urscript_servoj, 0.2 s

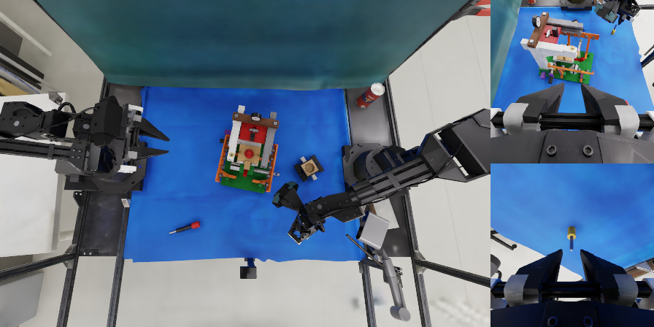R joints 28 6 29 17 61 64, -197 -207 87, -18 -19 -96, 72 -69 0, 27. L joints 1 -52 47 -1 40 1, 2 208 300, 2 -81 -58, -100 -2 -1, 26. Camera -147 15 801, 21 -2 -98, 2 -100 2
servoj([0.4904, 0.1009, 0.4984, 0.2936, 1.0622, 1.1119]) # right
rq_move(148) # right
servoj([0.0141, -0.9061, 0.8185, -0.0194, 0.6973, 0.0197]) # left
rq_move(154) # left

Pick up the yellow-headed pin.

rq_move(153) # right
servoj([0.0132, -0.9058, 0.8187, -0.0178, 0.6973, 0.0184]) # left
rq_move(153) # left
